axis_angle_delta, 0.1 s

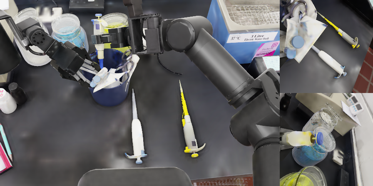R 616 104 166, 37 77 -52, 60 -62 -50, 20. L 475 109 165, -5 -59 -81, -70 59 -39, 28. Camera 6 -1 864, 52 -2 -86, -1 -100 2

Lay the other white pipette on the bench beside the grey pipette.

right position: 0.5 0.0 0.6; rotation: -0.59 0.15 0.79 0.1; gripper: 0.0
left position: -0.2 0.0 0.2; rotation: 0.21 0.96 0.16 0.3; gripper: 0.0
